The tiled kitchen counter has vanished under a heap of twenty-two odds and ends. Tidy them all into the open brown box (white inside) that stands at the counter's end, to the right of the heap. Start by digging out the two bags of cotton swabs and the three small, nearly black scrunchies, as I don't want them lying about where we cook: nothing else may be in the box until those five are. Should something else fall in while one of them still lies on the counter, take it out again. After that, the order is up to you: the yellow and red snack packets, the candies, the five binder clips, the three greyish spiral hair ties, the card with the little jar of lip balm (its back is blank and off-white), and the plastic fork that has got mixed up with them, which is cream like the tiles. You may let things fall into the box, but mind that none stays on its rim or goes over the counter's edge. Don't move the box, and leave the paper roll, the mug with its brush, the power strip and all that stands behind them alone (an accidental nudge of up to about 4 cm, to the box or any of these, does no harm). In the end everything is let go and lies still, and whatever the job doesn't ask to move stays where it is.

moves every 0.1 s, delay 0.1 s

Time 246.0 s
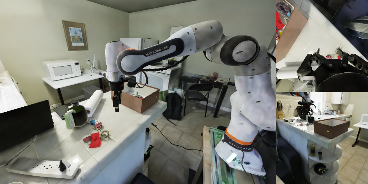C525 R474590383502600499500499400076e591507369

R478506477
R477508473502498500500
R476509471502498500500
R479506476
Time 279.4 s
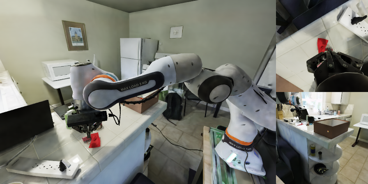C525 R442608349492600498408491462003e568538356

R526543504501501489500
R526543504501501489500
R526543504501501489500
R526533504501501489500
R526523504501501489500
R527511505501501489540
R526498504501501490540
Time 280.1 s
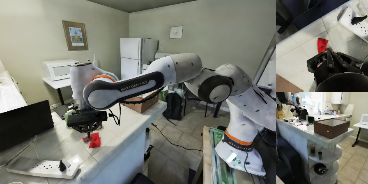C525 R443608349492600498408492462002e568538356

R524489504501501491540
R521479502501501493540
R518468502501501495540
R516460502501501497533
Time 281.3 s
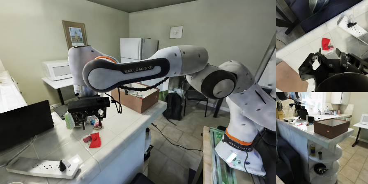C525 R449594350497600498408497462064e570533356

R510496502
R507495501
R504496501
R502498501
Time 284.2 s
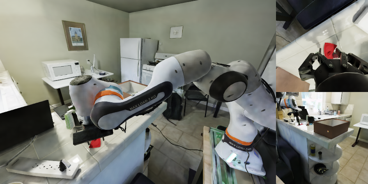C525 R451617349495599516407501463064e572531349

R494509499
R494509499501500502460
R494507499501500502460
R495508499501500501460
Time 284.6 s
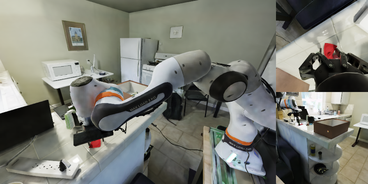C525 R450617349494599516407500463056e572531349

R499509501501500500460
R499513499500500499460
R500514498500500499461
R500514498500500499461
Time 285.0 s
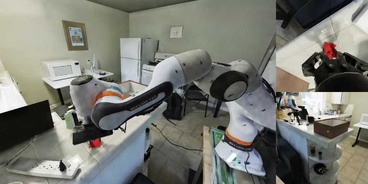C525 R449616349493598516407499463039e572531349

R500513498500500499461
R500513498
R499513498
R499513498
R499513498
R499513498
R500505498
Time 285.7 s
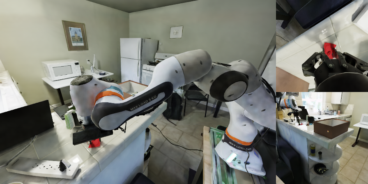C525 R450616349493598516407500463036e572531349

R500497497500500499466
R499481495500500500470
R499466493500500500474
R500448492500500500480
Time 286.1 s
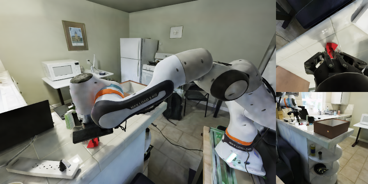C525 R450614349493598517407500463017e572530349

R500431493500500500487
R500422499500499500495
R500420505
R501438520499498500500
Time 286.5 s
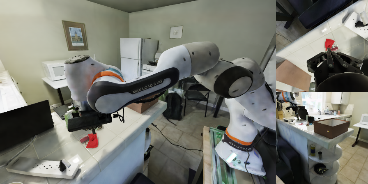C525 R451597348493598517407500464001e574527349

R502457532499497501500
R503473540499496500500
R506484545499496500500
R509489545498496500500
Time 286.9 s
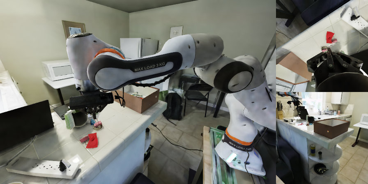C525 R451583357492598517407499463001e576524352

R510491543498496500500
R509490543498495501500
R508490542497495502500
R508490541497495502500
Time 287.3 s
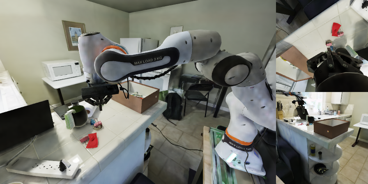C525 R454582372493598518408500462001e578520357

R508490541497495503500
R508491541497495503500
R507491540496495503500
R507491540496495503500
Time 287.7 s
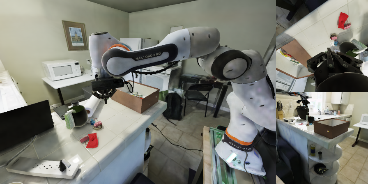C525 R457580386492598518408500460001e581516362

R506490540496495503500
R506490540497495503500
R505490540497495503500
R504490540497495504500
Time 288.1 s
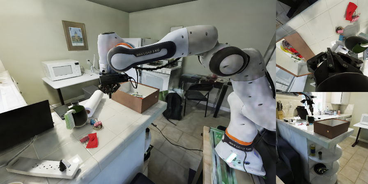C525 R459579399491598517409499458001e583514366

R503490540497495504500
R503490541497494504500
R503491542497494504500
R503491541497495504500
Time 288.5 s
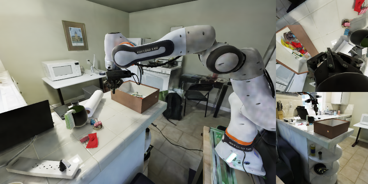C525 R463578414490598515410498455001e585513371

R503492542497495504500
R502493542497495504500
R500494542498495504500
R499495543498495504500
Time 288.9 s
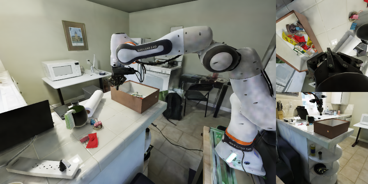C525 R466578428489598514412497454001e586513376

R497496544498495504500
R494496544498495504500
R492498547499495504500
R491500548499495504500
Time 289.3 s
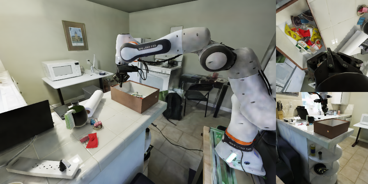C525 R471578441488599512413495452001e587514381

R490501548499495504500
R490502548499495504500
R491502549499495504500
R491501541499496503500
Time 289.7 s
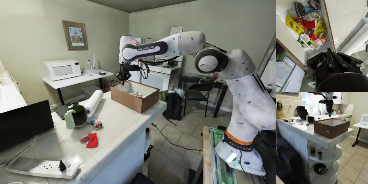C525 R473579456486598512414494450001e586518387

R491501537499496503540
R491500532499496503540
R490497521498496502540
R489494512498496502540
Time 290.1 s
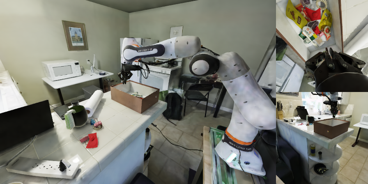C525 R474581467485598512414493449018e584522392

R486493493498496502540
R483493478498496502533
R481495464498496502524
R481495455498496501515
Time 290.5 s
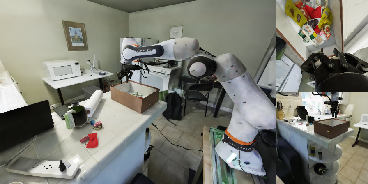C525 R472581466485598511415493447054e583525393

R484495452498497501506
R487494450498498501500
R489494451498498501500
R490494451
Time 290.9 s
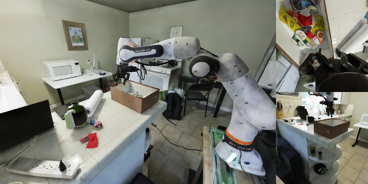C525 R467582453485598509417492445064e582523388

R490495452499498501500
R490497452
R489498452499498501500
R489499453
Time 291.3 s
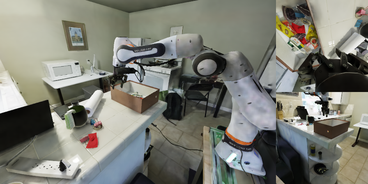C525 R463582438486599507418492443064e582520383

R488500453499498501500
R488500454
R488501454500498501500
R488502454500497501500
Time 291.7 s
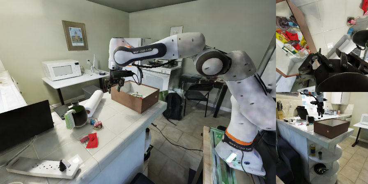C525 R460584423487599505419492441064e581519378

R487503454500497501500
R487503455
R486504455500498502500
R486504456499498502500
